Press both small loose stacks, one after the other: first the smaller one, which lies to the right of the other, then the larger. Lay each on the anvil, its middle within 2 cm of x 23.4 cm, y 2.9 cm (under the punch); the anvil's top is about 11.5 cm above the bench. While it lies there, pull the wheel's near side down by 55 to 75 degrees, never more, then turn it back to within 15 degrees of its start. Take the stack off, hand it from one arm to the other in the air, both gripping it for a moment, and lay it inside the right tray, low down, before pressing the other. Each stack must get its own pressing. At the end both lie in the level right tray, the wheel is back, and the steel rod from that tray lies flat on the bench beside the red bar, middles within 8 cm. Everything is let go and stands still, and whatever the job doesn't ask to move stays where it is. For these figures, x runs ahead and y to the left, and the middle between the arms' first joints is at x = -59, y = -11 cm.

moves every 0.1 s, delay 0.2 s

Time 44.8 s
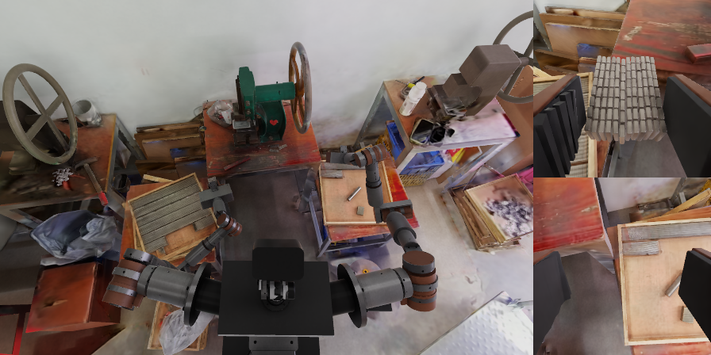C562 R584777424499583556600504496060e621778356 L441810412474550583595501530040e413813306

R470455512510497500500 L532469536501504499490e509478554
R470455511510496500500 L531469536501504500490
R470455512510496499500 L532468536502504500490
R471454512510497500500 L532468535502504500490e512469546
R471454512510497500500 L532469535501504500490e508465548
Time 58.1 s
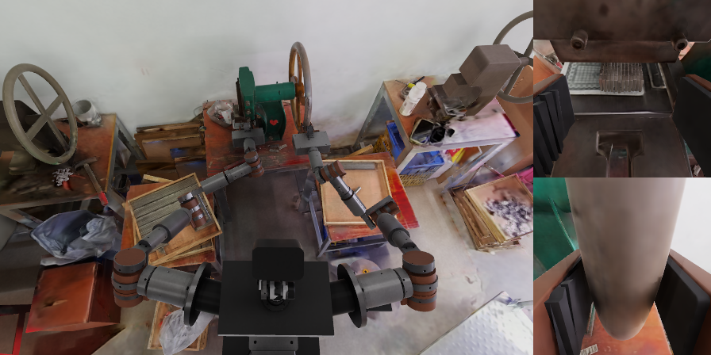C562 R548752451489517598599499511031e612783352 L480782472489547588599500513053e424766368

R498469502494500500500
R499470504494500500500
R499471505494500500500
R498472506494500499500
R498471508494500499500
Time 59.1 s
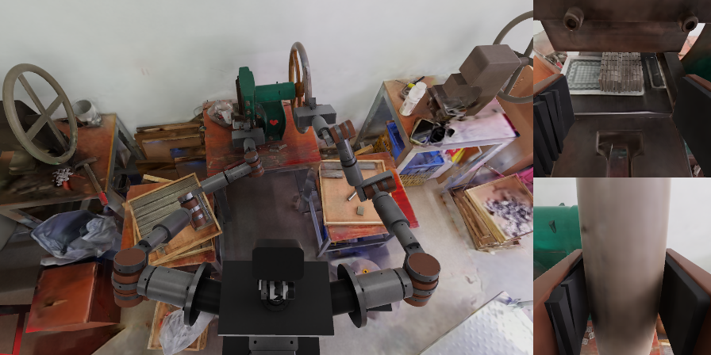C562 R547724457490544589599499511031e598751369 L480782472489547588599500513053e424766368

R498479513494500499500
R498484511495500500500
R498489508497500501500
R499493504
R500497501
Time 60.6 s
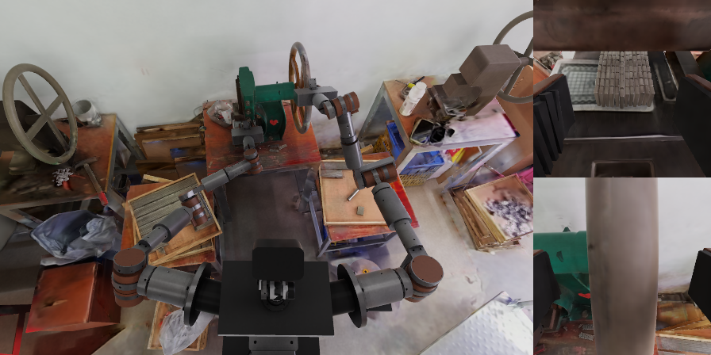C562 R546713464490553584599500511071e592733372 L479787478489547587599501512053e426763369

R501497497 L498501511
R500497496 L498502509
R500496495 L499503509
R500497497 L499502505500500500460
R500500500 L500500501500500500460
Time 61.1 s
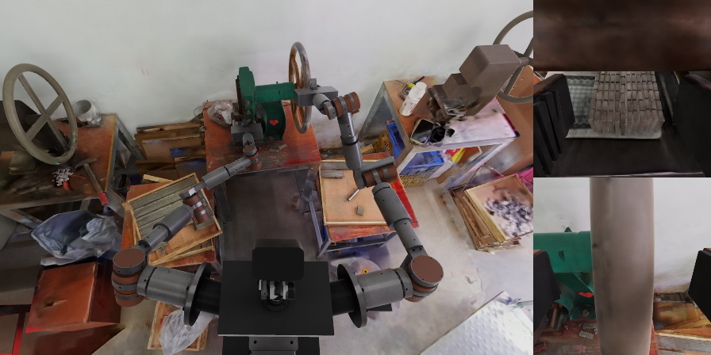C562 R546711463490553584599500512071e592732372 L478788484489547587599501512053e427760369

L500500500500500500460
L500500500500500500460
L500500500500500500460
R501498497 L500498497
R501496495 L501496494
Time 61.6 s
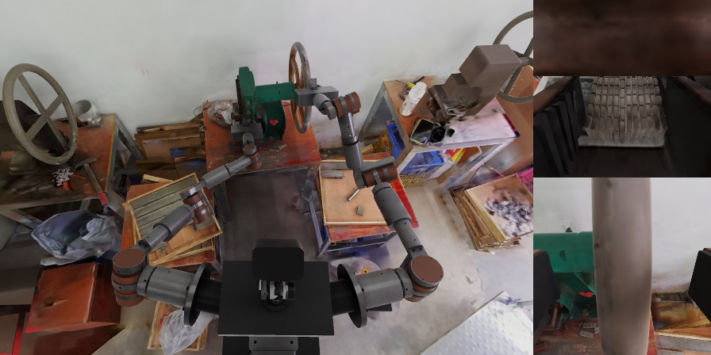C562 R546711462490553584599500512071e592732372 L478788484489547587599501513041e428760370

R501495494 L502497491
R501495493 L502498488
R501494493 L502499487
R501497496 L501500492
R502490487 L503492484
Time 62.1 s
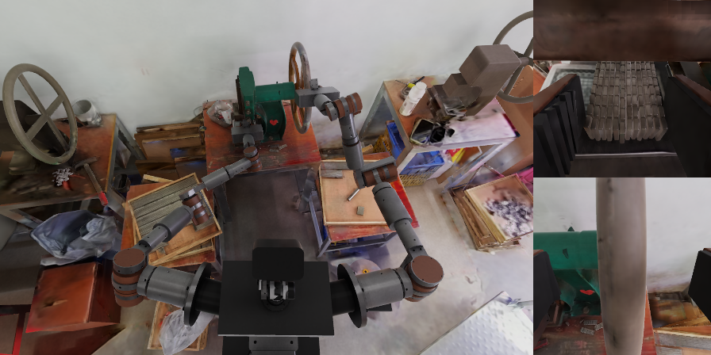C562 R546709459490553584599500511071e592731372 L478787480489548587599500513041e426762369

R503481476 L504482473
R503477473 L505480469
R503478473 L506481469
R502487485 L504490483
R500496497 L502498497
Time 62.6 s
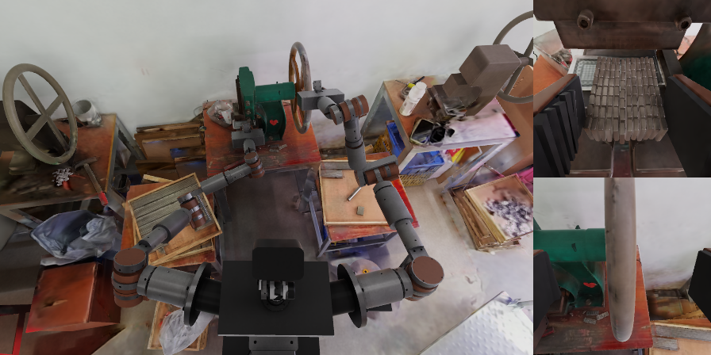C562 R547701449491553584599499511071e592728372 L480779467489548587599500513041e424766367

hold
hold
L508505494501503501490e500506496
L528517476501510503490e502522486
L551529451501518504490e505539472
L565533428502524503490e505552459
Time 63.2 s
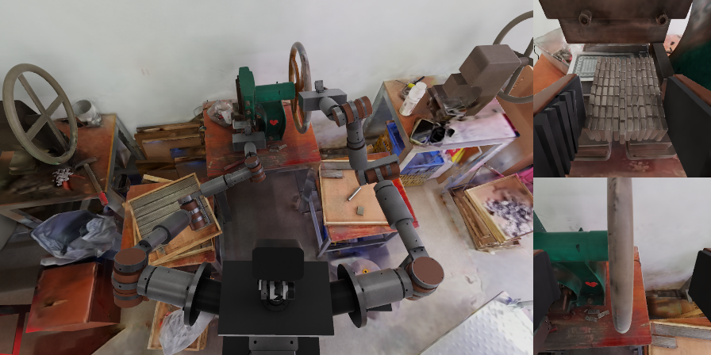C562 R548698446491552585599499511071e591726372 L483780462492546588600502509041e424771364

L567532410502527501490e504557447
L561520400503526498490e504555438
L545505404504521496490e504548436
L529497417503516495490e503538439
L516491438502511494490e502526450
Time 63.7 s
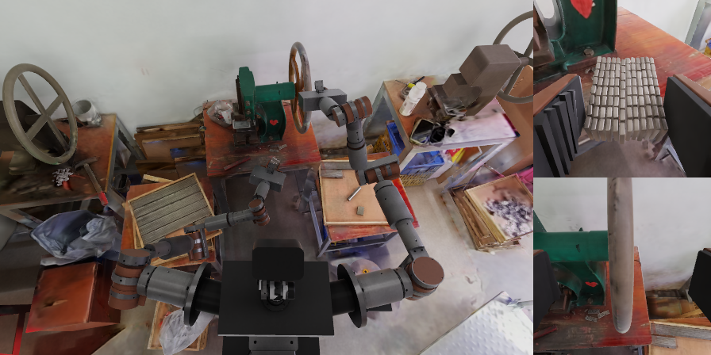C562 R548698446491552585599500511071e591726372 L515791419531540586593505464041e426795341

L506494464500506496490e501515469
L501499486e500505488
L501501497
L501500500
hold
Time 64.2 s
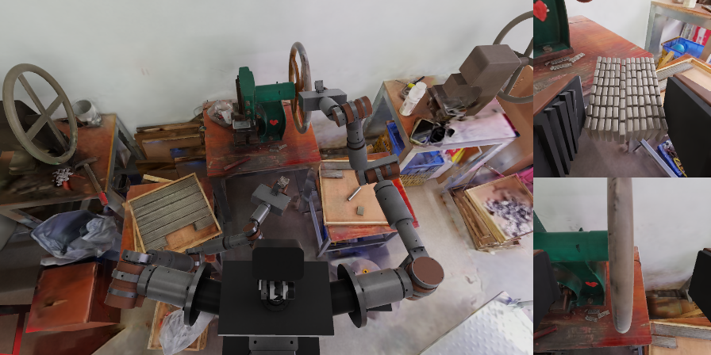C562 R548698446491552585599500511071e591727372 L521787396546535582587500451041e426806322

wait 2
R497511499497501502500e497505499
R489544496489505505500e487517495
R480583488478510508500e476532488
R473612475470514509500e467543481
R469626458467517508500e463550473
R470626441465520506500e463550467
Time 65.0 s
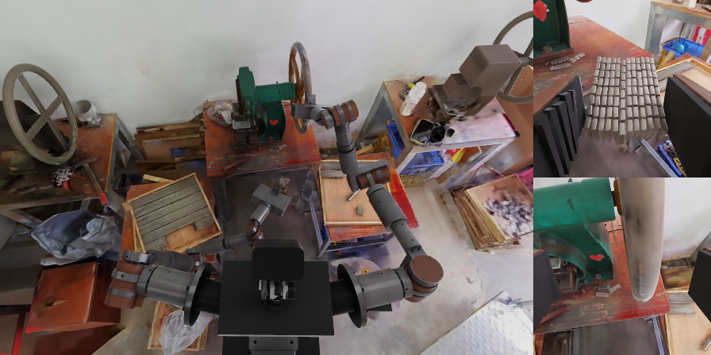C562 R541723442494570571599511498071e584736369 L521787396546535582587500451041e426806322

R472616430466520503500e465545464
R477594429471518500500e471537464
R483570437477514498500e477528469
R491539460486508498500e487515481
R496514485495502499500e495505493
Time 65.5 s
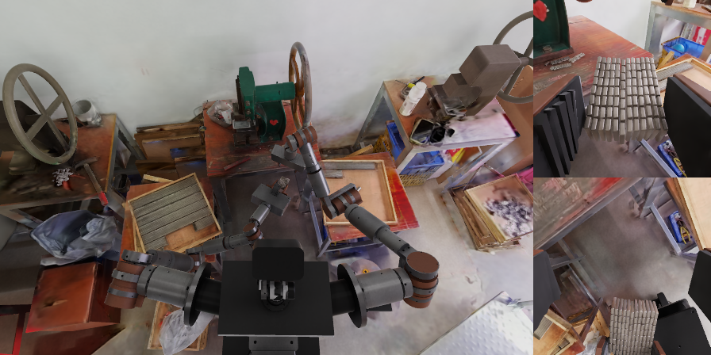C562 R527782409505598520590505456071e567758353 L521787396546535582587500451041e426806322

R499503498
hold
hold
hold
R499500500500501500485
R498501500501501500484
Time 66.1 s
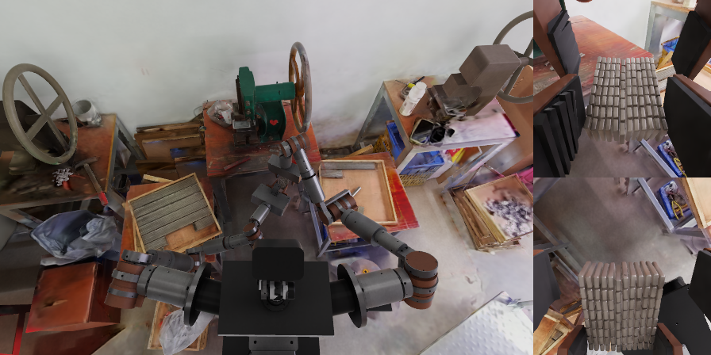C562 R526789402507599511587500452071e564762349 L521787396546535582587500451041e426806322

R499501500501501500495
R500501500500501500460e508499507
R499501500500500500460e508498507
R501500501500500499461
R500500500500500500460
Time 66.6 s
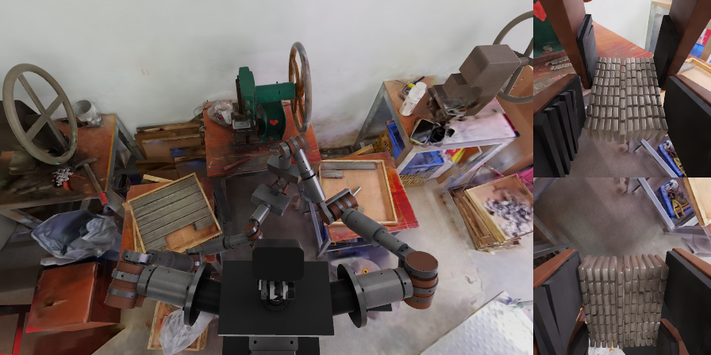C562 R525789401507599511587500450040e564762349 L521787396546535582587500451041e426806322

R500500500500500500460
hold
hold
hold
hold
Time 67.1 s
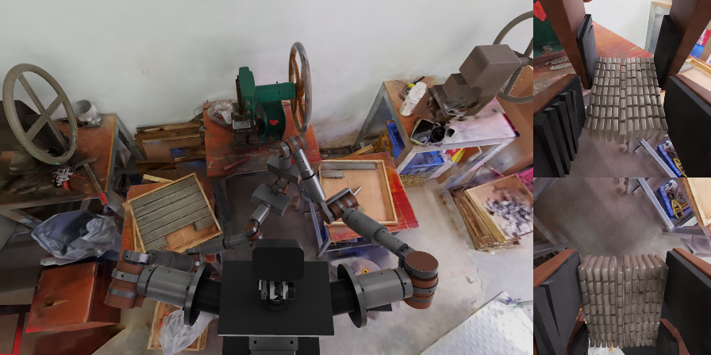C562 R525789401507599511587499451041e565761350 L521787396546535582587500451041e426806322

L500500500500500500515
L500500500500500500515
L500500500500500500510
hold
hold
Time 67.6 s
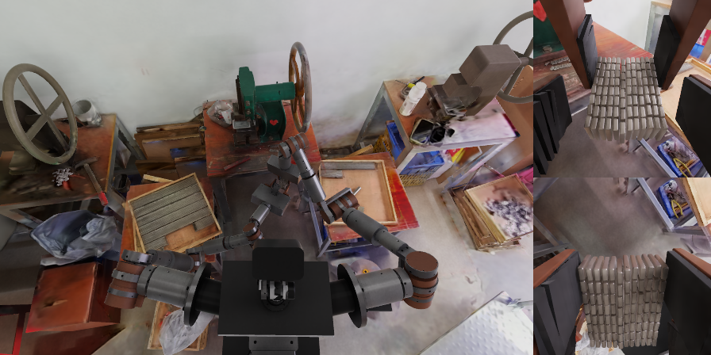C562 R525789401507599511587499451041e565761350 L521787396546535582587500451056e426806322

hold
L496495493
L493491486
L489486478500500500516
L486481473500500500516e506507478
L481480475e505507477
L477482479
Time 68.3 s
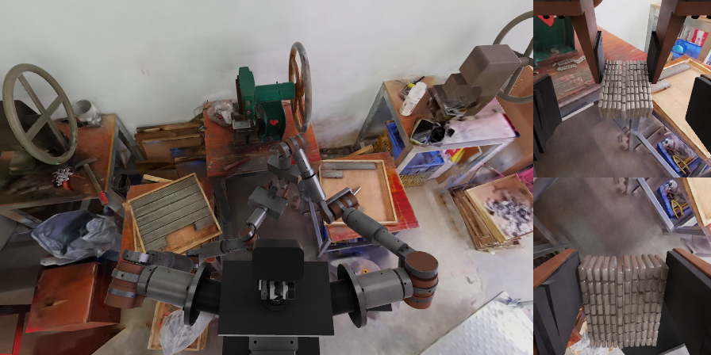C562 R525789401507599511587499451041e565761350 L517782389546535582587501451069e427807319

L487491489
L498499498
hold
hold
hold
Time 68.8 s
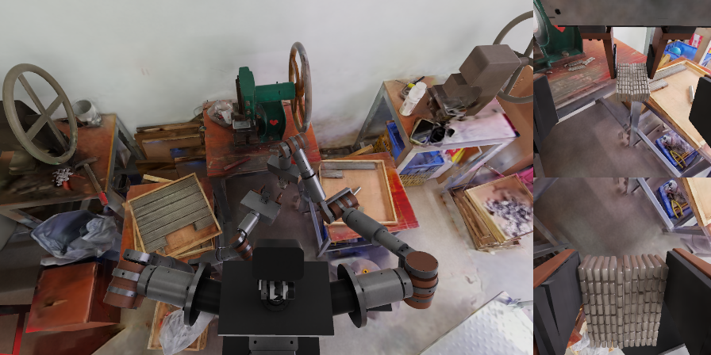C562 R525789401507599511587499451041e567763350 L510775382546534582587500451071e428809311

R506510504499499501490e506507501
R523538512496497502490e523524502
R547572518494494503490e544544500
R571598517492493503490e564558493
R592612509492493503490e578563484
R606611498494492502490e586560472
R612602487496492500490e587550464
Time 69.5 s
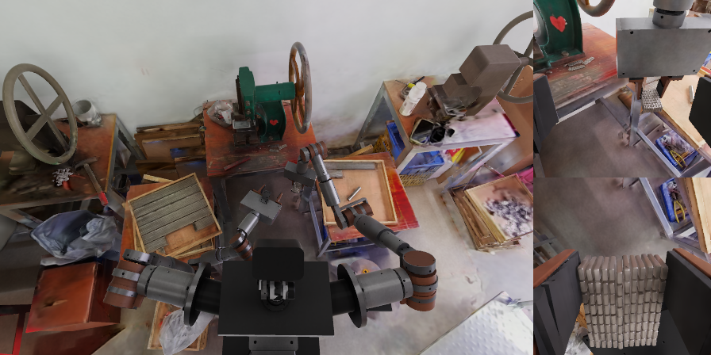C562 R548822409500600503592501460041e586780348 L510775382546534582587500451071e428809311

R605582480498493498490e579536461
R585558478499495498490e562523466
R553533484499497498490e537511478
R521512493e514503492
R504502499
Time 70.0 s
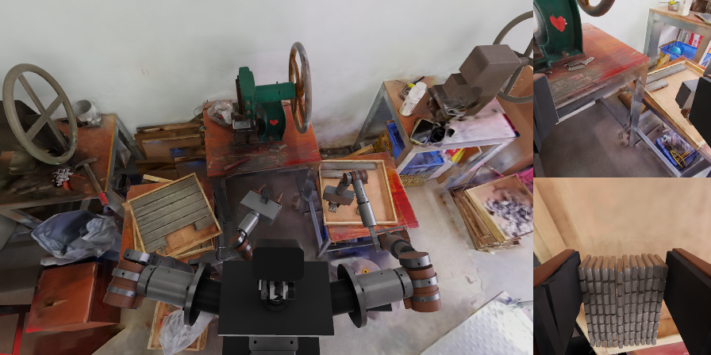C562 R598865401500600499596500473041e624801331 L510775382546534582587500451071e428809311

hold
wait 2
R500506500
R499512500
R500512499
R500510499
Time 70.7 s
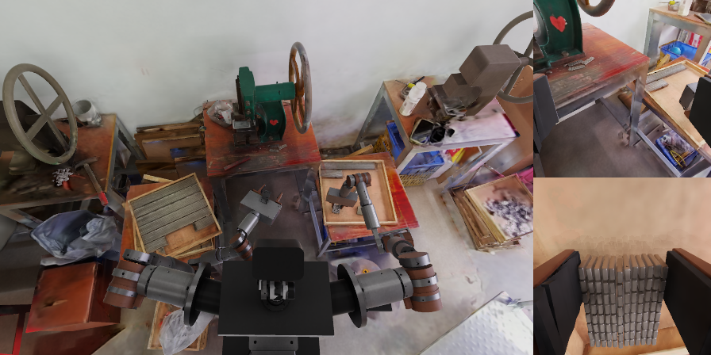C562 R600868401500600499597500474041e627801329 L510775382546534582587500451071e428809311

R500509499
R499505499501500500518
R500501499501500500518
R500500499500500500512
hold
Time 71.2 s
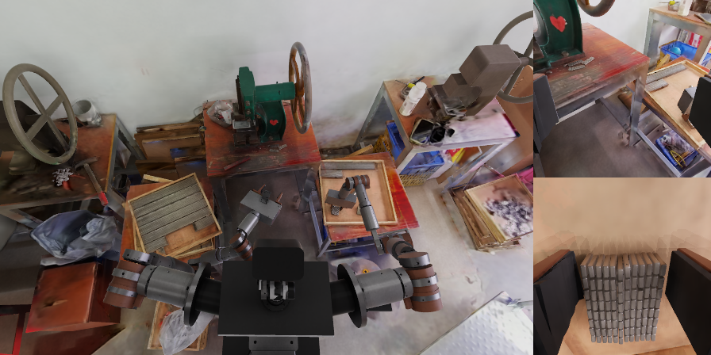C562 R600872400500600499597500474052e626802329 L510775382546534582587500451071e428809311

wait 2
R500486500
R500472500
R515470512506505497500
R530471522512510494500
R520483513507506496500
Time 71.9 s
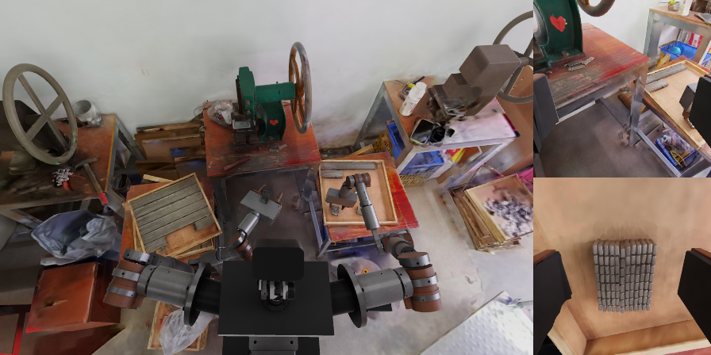C562 R601865401501600501596500473059e627802329 L510775382546534582587500451071e428809311

R505497502
hold
hold
hold
R503502501502502498500e499501498
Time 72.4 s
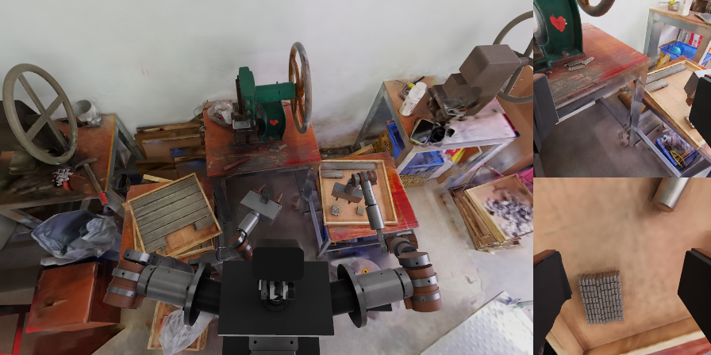C562 R608858406506599510594498465059e631802328 L510775382546534582587500451071e428809311

R510507506506508494500e498504493
R518511509510513491500e496507488
R522510512515516488500e494509484
R524506514519518487500e493510481
R521501513520516489500e493510481
R517496512519512491500e494508482
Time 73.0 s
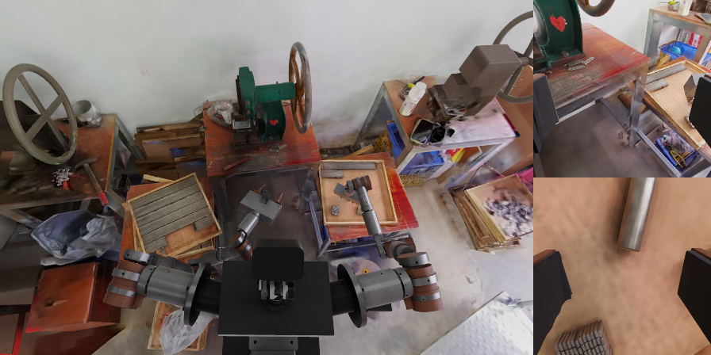C562 R617862411526593525582492444059e629804323 L510775382546534582587500451071e428809311

R511494509515508494500e495507485
R505496504509505497500e497504490
R502499501504502499500e499502496
hold
hold
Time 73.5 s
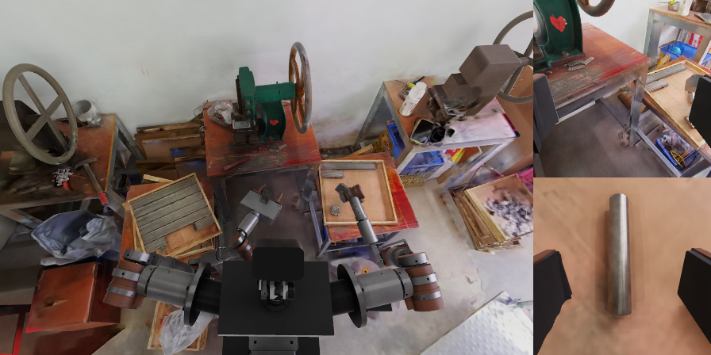C562 R624861416544579542570499429059e626808316 L510775382546534582587500451071e428809311

hold
hold
R502505502500500500477
R503511504499499500477
R504513505499499500493
R503509503
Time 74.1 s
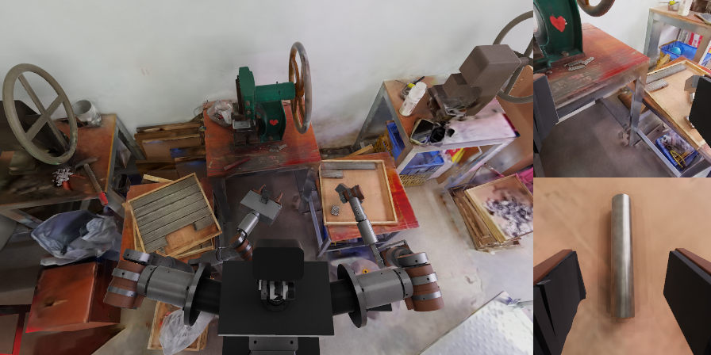C562 R624862417544579543571500429041e626808316 L510775382546534582587500451071e428809311

R501508501
R500510500
R500511499
R500510499
R500507500
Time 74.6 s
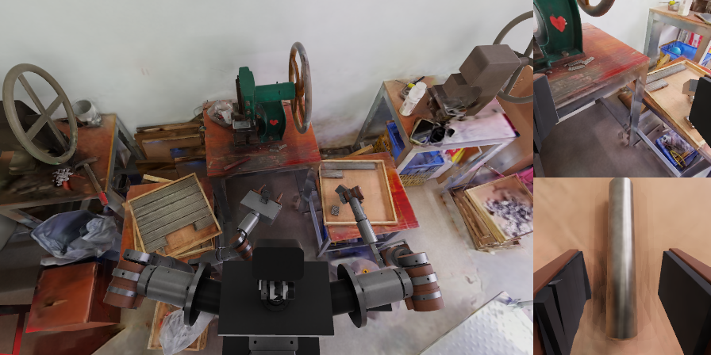C562 R625868418543579543571499430037e626808316 L510775382546534582587500451071e428809311

R500506500
R500506500
R500503500500500500463
R500501500500500500463
R500500500500500500480
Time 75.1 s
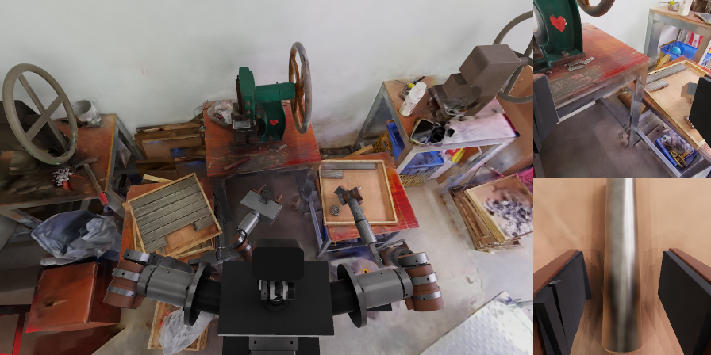C562 R625871418543579543571499430029e625808316 L510775382546534582587500451071e428809311

R500500500500500500480
R500500500500500500480
R500486500
R500472500
R500482501
R500496501
hold
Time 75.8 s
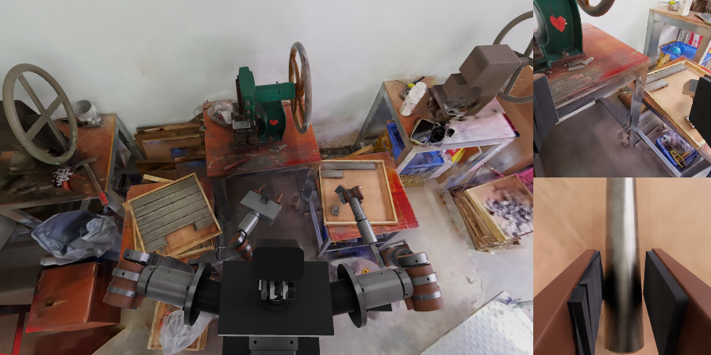C562 R624866417543580542571499430021e626808316 L510775382546534582587500451071e428809311

hold
hold
R493496500501496499490
R487492500501492498490
R480488499501488498490
R475485499501485498490
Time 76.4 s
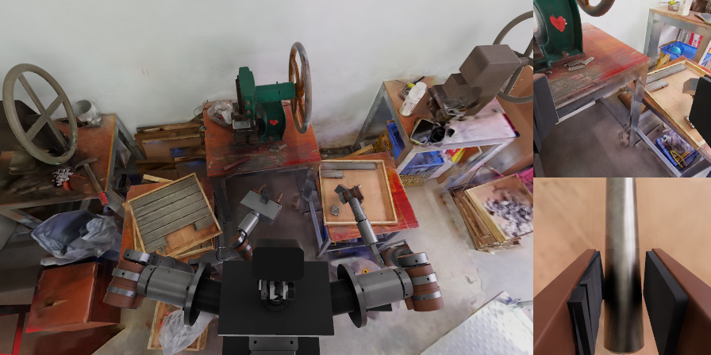C562 R623864418542579545574499432021e627808316 L510775382546534582587500451071e428809311

R473484499501483497490
R472482499502482497490
R471482498502482497490
R471482498502482497490
R470482498502482497490
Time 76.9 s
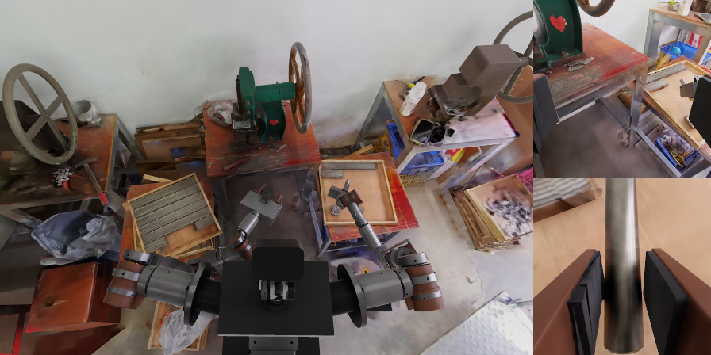C562 R609855417530576558591496458021e632808313 L510775382546534582587500451071e428809311

R471482497502483497490
R471482497502483497490
R471482497502482497490
R471482496502482497490
R471482496502482497490
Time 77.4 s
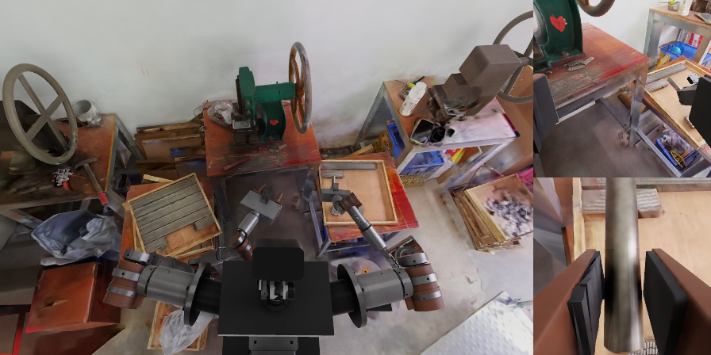C562 R592845416512573568599492492021e638806315 L510775382546534582587500451071e428809311

R471481496502482497490
R471481496502483497490
R471481497502483497490
R471481497502482497490
R471481498503482497490
